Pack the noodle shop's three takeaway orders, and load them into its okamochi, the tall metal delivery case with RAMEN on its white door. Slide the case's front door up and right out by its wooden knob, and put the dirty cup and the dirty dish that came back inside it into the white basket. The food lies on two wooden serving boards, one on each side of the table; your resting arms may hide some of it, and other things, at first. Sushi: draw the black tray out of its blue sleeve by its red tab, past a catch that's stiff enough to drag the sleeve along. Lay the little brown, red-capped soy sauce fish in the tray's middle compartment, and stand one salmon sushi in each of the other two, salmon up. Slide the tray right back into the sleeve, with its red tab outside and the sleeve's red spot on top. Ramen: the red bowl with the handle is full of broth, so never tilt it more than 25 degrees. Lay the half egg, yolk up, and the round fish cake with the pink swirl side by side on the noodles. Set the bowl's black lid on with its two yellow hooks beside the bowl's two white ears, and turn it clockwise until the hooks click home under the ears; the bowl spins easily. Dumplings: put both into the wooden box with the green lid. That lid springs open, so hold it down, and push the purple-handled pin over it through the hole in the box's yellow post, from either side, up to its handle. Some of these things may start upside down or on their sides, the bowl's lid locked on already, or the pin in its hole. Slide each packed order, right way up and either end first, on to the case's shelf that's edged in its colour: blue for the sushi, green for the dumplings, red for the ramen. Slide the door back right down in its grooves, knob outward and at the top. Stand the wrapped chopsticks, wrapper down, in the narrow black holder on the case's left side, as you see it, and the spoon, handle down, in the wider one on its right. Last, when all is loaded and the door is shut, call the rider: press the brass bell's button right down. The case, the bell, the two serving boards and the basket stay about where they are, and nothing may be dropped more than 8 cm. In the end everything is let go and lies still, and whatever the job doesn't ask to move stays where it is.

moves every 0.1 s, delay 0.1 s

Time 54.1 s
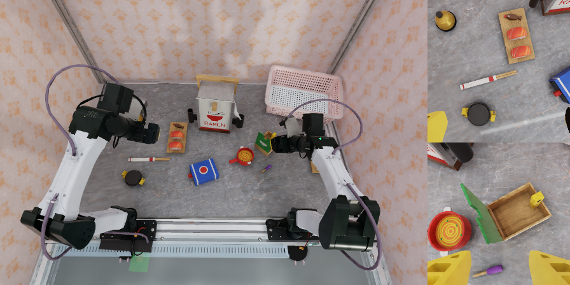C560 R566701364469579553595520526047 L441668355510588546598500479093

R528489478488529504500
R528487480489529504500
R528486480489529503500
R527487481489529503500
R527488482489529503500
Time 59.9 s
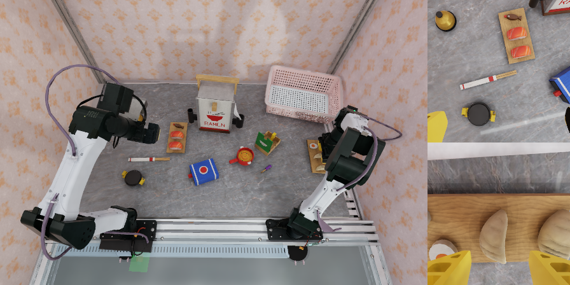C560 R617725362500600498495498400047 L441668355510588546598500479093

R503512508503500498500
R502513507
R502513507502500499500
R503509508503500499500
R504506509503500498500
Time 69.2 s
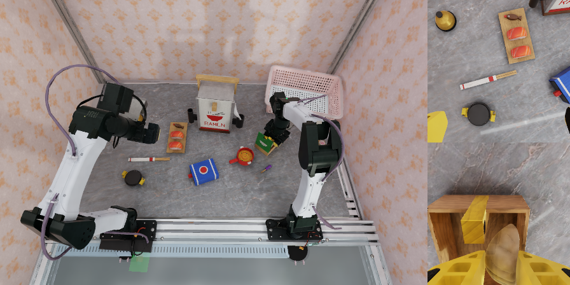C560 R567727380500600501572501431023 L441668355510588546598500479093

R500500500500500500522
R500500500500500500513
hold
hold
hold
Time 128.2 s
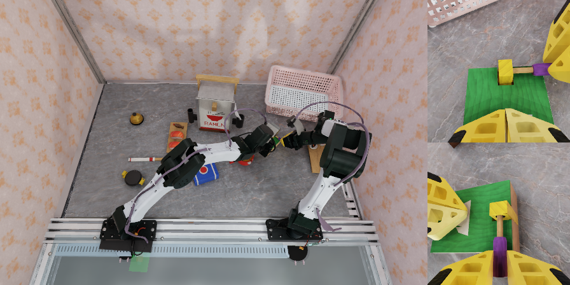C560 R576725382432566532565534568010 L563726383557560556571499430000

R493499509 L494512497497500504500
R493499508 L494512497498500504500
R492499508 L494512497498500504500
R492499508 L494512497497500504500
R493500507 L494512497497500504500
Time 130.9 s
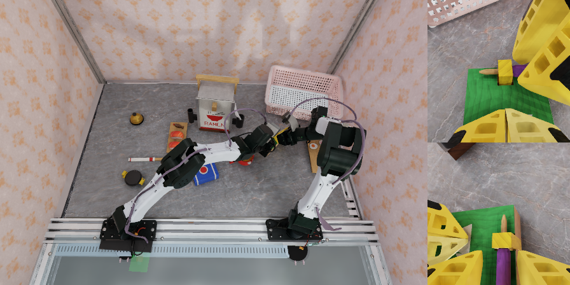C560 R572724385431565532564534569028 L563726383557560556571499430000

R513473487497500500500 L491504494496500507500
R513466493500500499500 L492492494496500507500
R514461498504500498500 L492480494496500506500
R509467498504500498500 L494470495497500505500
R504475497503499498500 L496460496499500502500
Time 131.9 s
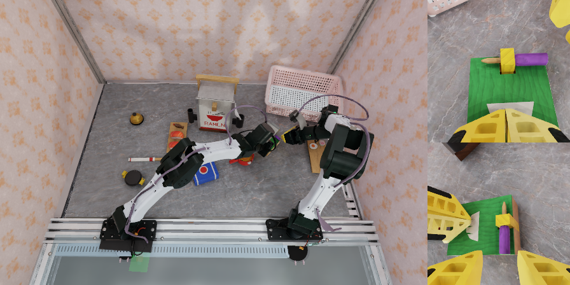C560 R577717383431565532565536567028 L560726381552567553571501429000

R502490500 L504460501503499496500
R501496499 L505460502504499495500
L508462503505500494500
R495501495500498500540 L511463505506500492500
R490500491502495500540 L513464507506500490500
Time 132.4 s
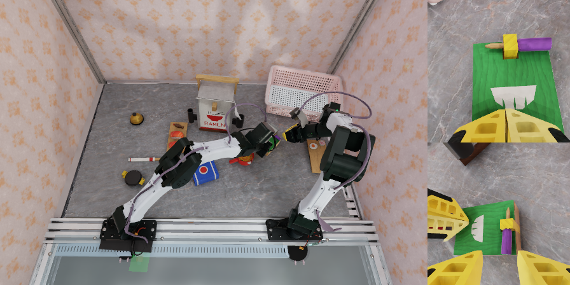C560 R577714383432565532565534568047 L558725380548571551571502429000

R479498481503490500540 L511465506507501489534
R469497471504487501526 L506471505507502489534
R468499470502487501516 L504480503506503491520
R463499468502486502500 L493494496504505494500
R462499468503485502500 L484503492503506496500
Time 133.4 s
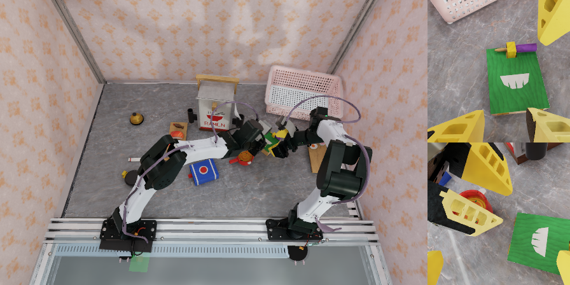C560 R559708366426564521544523587092 L547715374557565550566500425033

R469499472501488503500 L477501489503507496500
R470500474502489503500 L479500490504507496500
R469502476502488503500 L477501487503508496500
R463503472503486502500 L468506482502508498500
R469502479503489502500 L475504487502507497500
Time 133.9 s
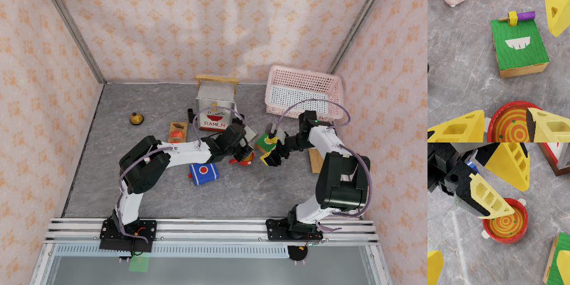C560 R548706357424564511529519594092 L533715368560566545561500420033

R471505486505489502500 L476503487503508497500
R471509491506489502500 L474504485503508497500
R466513492506486502500 L467507480502509498500
R471512494505489502500 L475505485502508498500
R472515498505489502500 L476505485502508497500
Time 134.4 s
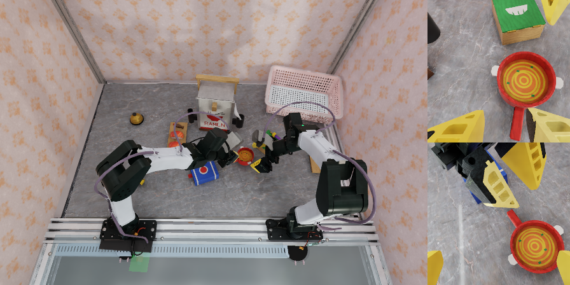C560 R537706351422563502513513598092 L520715362563566542555500417033

R470520500505488502500 L474507483502509497500
R466524500505486502500 L466511478501510499500
R472523501504488501500 L475509483501508499500
R472522502505488501500 L476508483502509498500
R470522503506487501500 L473512480501510499500
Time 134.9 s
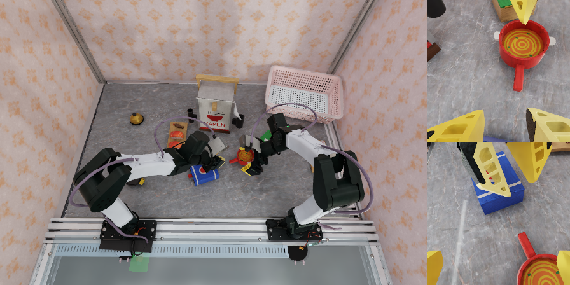C560 R527711350422563493498509600092 L508715356566565538550500413033

R466524504506485501500 L465516476500510500500
R471520506506488501500 L473513480500509500500
R471518508507488501500 L474513477499510500500
R470519507507488501500 L470516474498511501500
R466522506507486501500 L462521469497512502500
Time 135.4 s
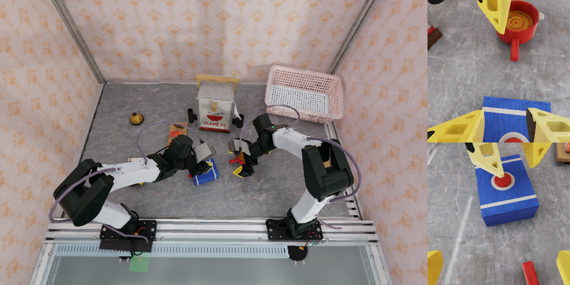C560 R517716350424563483482505598092 L495715350569563534543501410033

R472521504505488500500 L469521471496511502500
R477519504504491500500 L470521470496511502500
R480518504504493500500 L467521468495511502500
R480519503503493499500 L462521467495511502500
R482519502503494499500 L469520469495511502500
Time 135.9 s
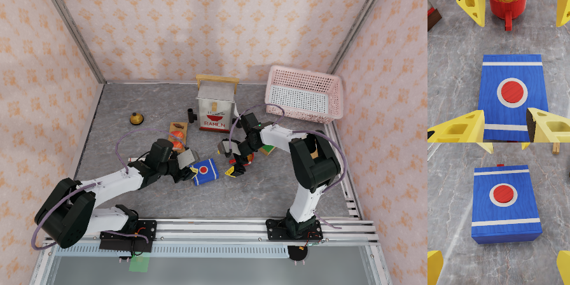C560 R509719350426563476470502595092 L481716345571563531538503408033

R487516503502496499500 L474521472495510501500
R492514503502497499500 L477523475495508501500
R493513503 L477522478495506500500
R494513502 L482520479496506500500
R494514501 L486518481496506500500
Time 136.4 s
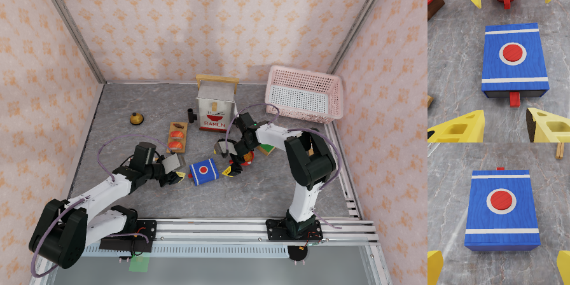C560 R507720350426563475468500595092 L471717342572563531535506407033

R494514501 L494520482494506500500
R495512501 L500522484493505500500
R497507502 L504524485492504500500
R498502503 L505526487492502500500
R499500502 L506524490493501500500
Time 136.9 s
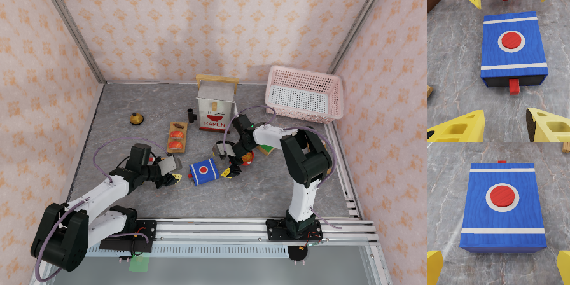C560 R506723350428564474466501594092 L469720340571564529534504406033

L506520493495501499500
L503516495496500500500
L501515495496500500500
L501515494496500500500
L501515493496500500500
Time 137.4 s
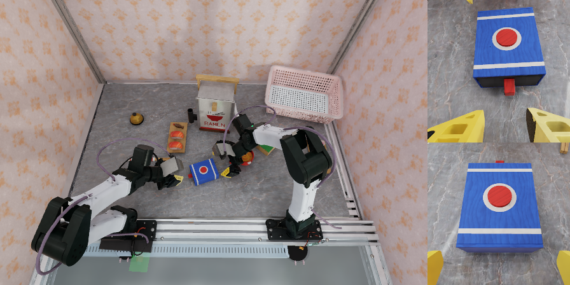C560 R506723351428564474466500594092 L470721340572564528533504406033

L501515493496500500500
L500512493496500500500
L500506498
hold
hold
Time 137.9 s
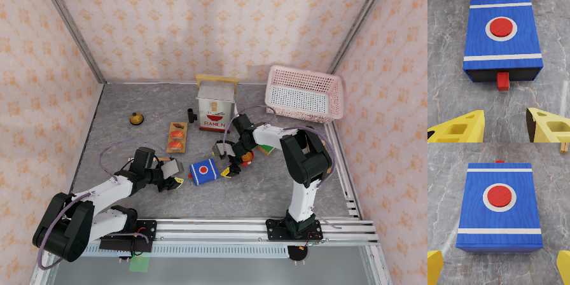C560 R506723351428564474466500594092 L470725339572565526533500406033

hold
hold
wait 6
R494504501501501501500 L506501505502500499500
R488507502501502501500 L512501512504498498500
R484512499 L516505513504499498500
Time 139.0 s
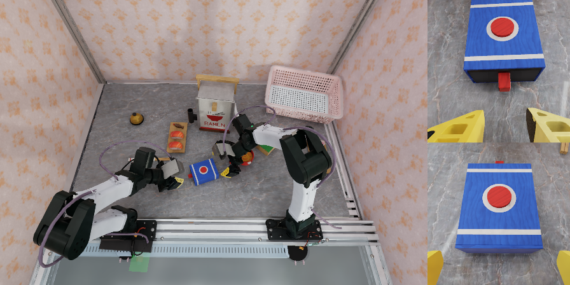C560 R504724351427564474466499594092 L471726339572564525533499406033

R486514496 L516505514505498499500
R490515495499503500500 L514504515505497499500
R495513495499503499500 L509501514505497499500
R498513495498503498500 L506501512504497500500
R499512494498502498500 L505502509504498501500
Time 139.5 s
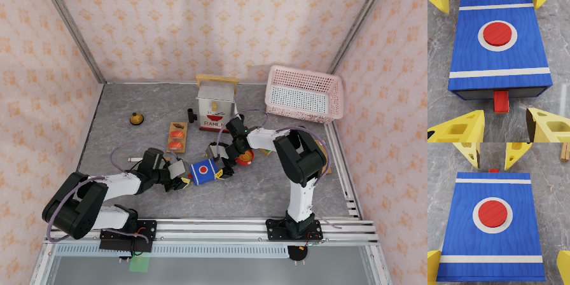C560 R499726350426563475466497594092 L476729340573563524532499405033

R500513493497501498500 L506504506502499501500
R501514492497501498500 L505505505
R501514491497501497500 L505505505502499502500
R501512491497501498500 L504504505
R503510493497501498500 L503502505502499502500
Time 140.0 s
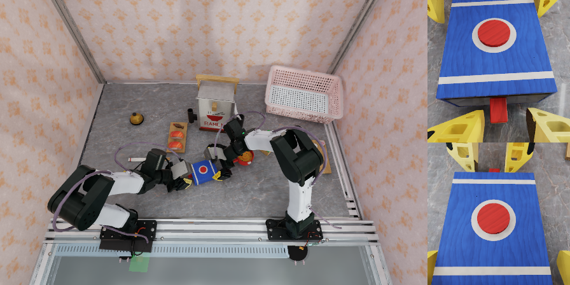C560 R497728349427563474465498594092 L478732340573564522531498405033

R504509494498502498500 L501499507502498501500
R505508495498502498500 L500498507503498501500
R505507495498502498500 L501498507503498501500
R505507495498501498500 L501498507503498501500
R504505496 L501498506
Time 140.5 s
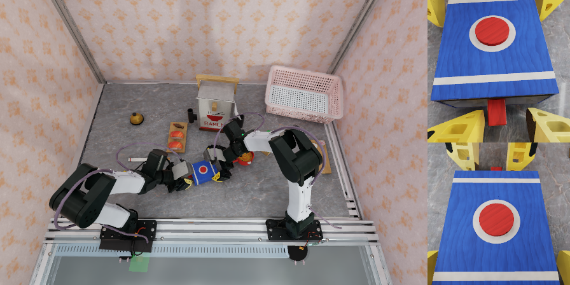C560 R497730348427563474466499594092 L478733340572565523532499405033

R503503498 L500498505
R502501499 L501498504
L501498502
L501498502
L501498502
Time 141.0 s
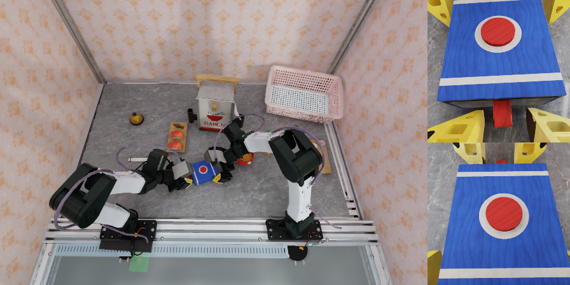C560 R498731347428564474466501594092 L478733341572565525533500406033

L501498501
L501498501
L501498501
L501498501
L501498501
L501498501
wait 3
R500499500500500500492 L501499500500500500492
R500500500500500500492 L500499500500500500492
R500499500500500500484 L500500500500500500484
R500499500500500500484 L500500500500500500484
R500500500500500500484 L500500500500500500487
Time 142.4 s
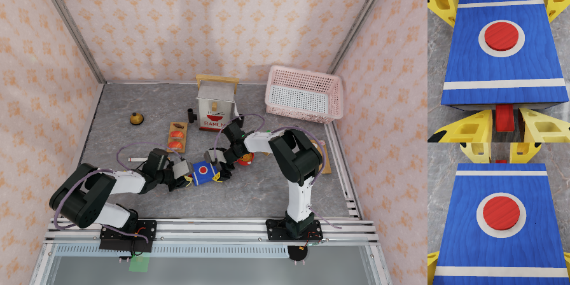C560 R498731347428564474466501594078 L479732341572565525533500405013

R500500500500500500484 L499500500500500500490
R500499500500500500492 L499500500500500500491
R500499500500500500492 L500500500500500500495
R500499500500500500492 L500500500500500500495
R500501500 L493501495499502500495
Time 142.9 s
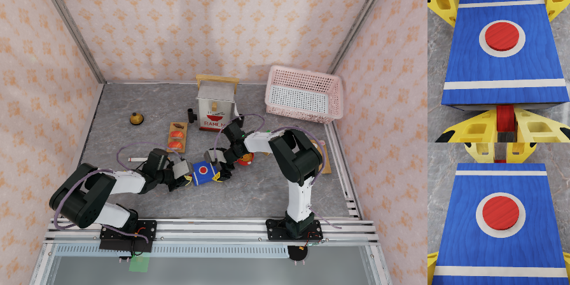C560 R498731347428564474466501594078 L479732341572565525533500405012

L487503489498503500490
L479503484498504500490
L472504479498504500490
L472504478498504500490
R500502500 L476504479498503500490
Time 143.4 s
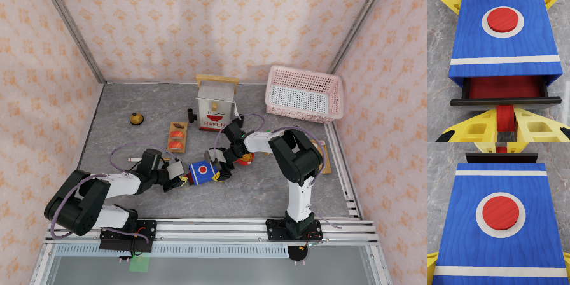C560 R497731348427563474466500594078 L471731340572565525533501405012

R501502499 L480505479497504500490
R501502499 L482506477497505500490
R501502499 L481506476497506499490
R502503499 L480506476496505499490
R502502498 L483506475496505498490
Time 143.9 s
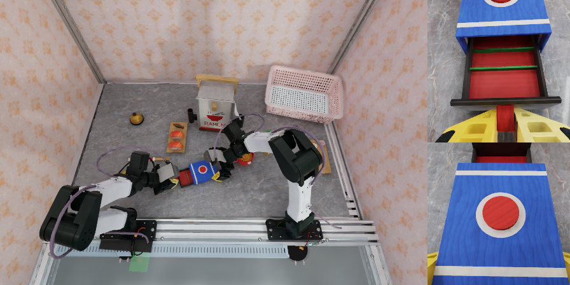C560 R497731348427563475466499594078 L463731337571565526532502405012

R502502498 L487506476496505498490
R501502498 L491505479497504498490
R501502498 L493504482497503498490
R501502498 L494504484496502498490
R501502498 L494503486496501497490
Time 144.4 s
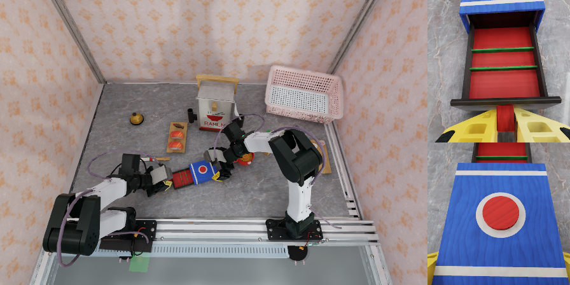C560 R497731348427564475467499594078 L458731336571566526532503405012

R501502498 L493503488497500497490
R501501498 L494502490497500498490
R501501498 L497502491497500498490
R501501498 L499502492
R501501498 L499502492498500498490
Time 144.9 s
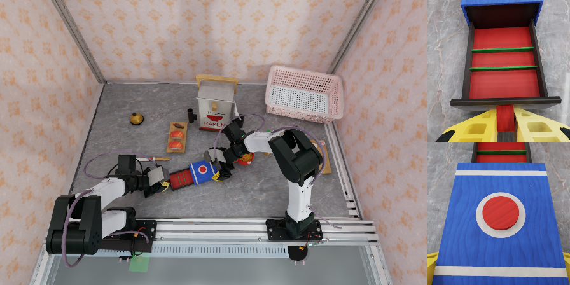C560 R497731348427564475467499594078 L456731335571565526532502405012

R501501498 L499502492497500498490
R501501498 L500502492497500498490
R501501498 L500502493
R501501498 L501502493
R501501498 L501502494
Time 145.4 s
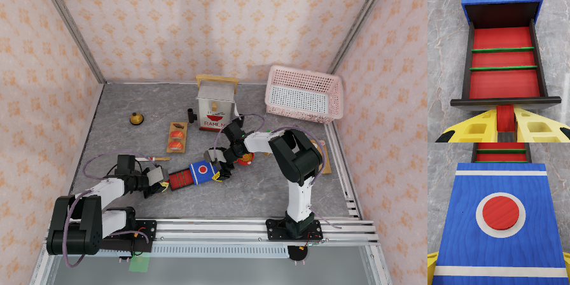C560 R497731348427564475467499594078 L456731334572565526533502406012

L502502494
L502501495
L502501496
L501501497
L501501498
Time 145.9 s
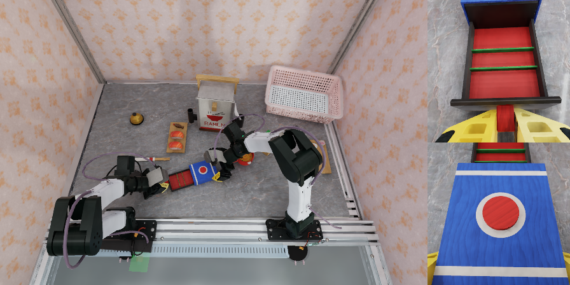C560 R498731348427564474466500594078 L456732334572564526533501406012

L501501498
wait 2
L501500499500501500516
L501500499500501500516
L500501499500500500513
hold
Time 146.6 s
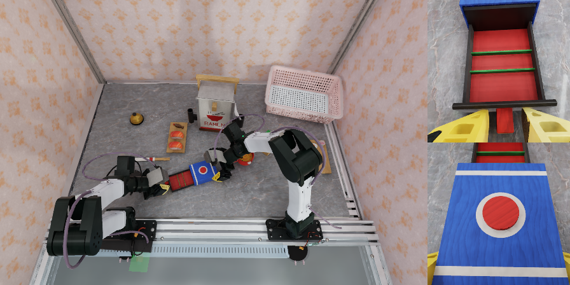C560 R498731348427564474466500594078 L456731333573564525533500405026

hold
hold
L498498494498501501500
L497495486495503501500
L492484486496503500500
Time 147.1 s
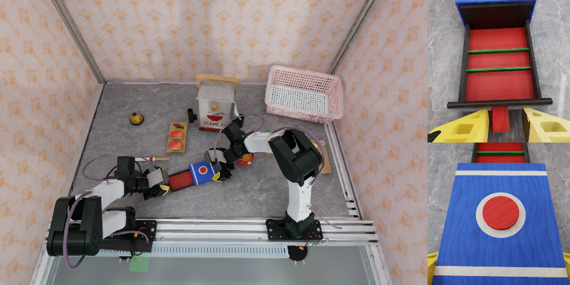C560 R498731348427564474466500594078 L456732331573565523531499405026

L489474491
L487468502502500500500
L489469506504499500500
L493480503
L497488500
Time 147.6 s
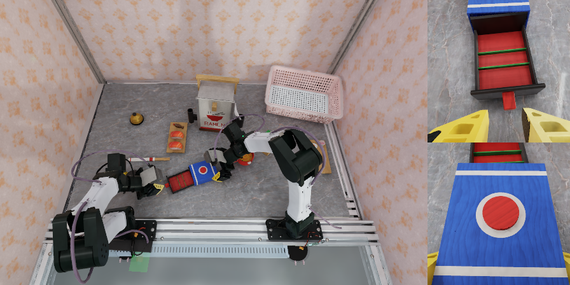C560 R498731348427564474466500594078 L451724332572565526533501406026

L499492500
L499492502
L499492504
L499492505
L499493505
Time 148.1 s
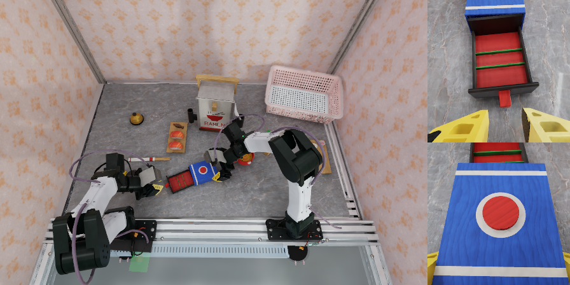C560 R498731348427564474466500594078 L451723331572565525532500405026

L499495503
L499498501
hold
L499500506496496500500
L499501512492491500500
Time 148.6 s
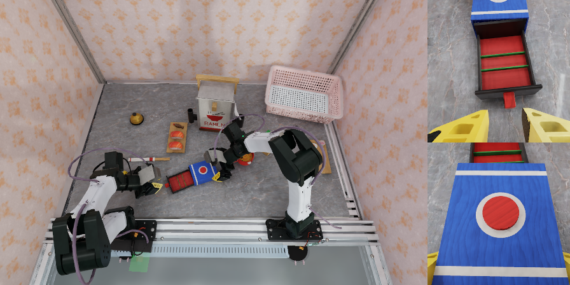C560 R498731348427564474466500594078 L451722332572564525533500406026

L499501519488485499500
L498502525485481500500
L497502531484479501500
L496502535484478501500
L495502536483477501500
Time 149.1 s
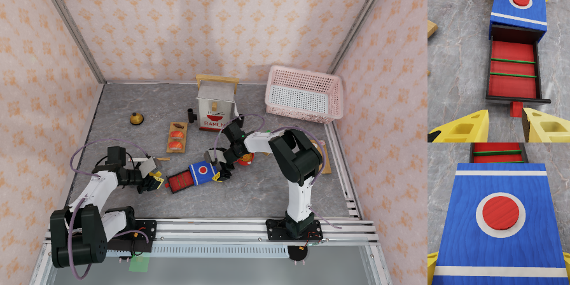C560 R498731348427564474466500594078 L452720337570567525549481415026

L496503535483477502500
L496503535484477502500
L496503535484477502500
L496504534484476502500
L496503534484477502500
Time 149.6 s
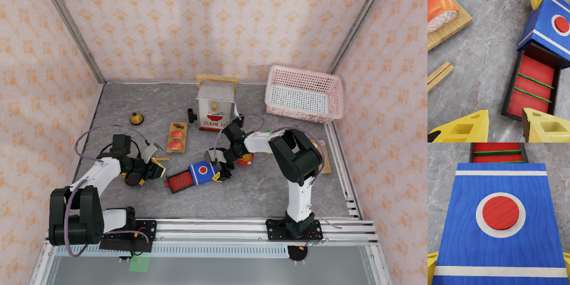C560 R498731348427564474466500594078 L452720347565572524567461436026

L497503534484477502500
L496503534484477502500
L497505532483477503500
L497505530483477503500
L497506528482477503500
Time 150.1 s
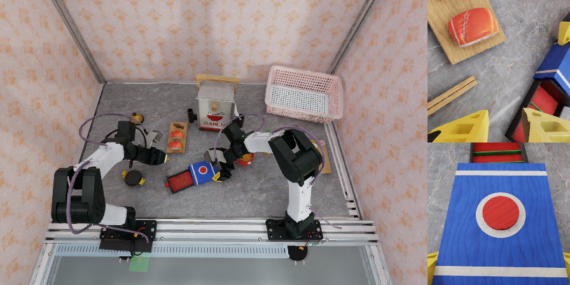C560 R498731348427564474466500594078 L452718359560576524578450463026

L497507527481477502500
L497508525480477502500
L497509524479477502500
L498509523479478503500
L498509523478478503500
